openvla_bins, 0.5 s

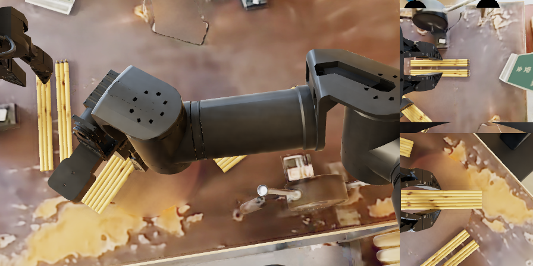R -134 41 852, 0 30 95, -84 -52 17, 47. L -298 -102 819, 1 30 95, 99 -13 4, 31. Camera 857, -1 -30 -95

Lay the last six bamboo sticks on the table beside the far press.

163 93 138 131 133 149 98 128 128 128 128 128 128 74
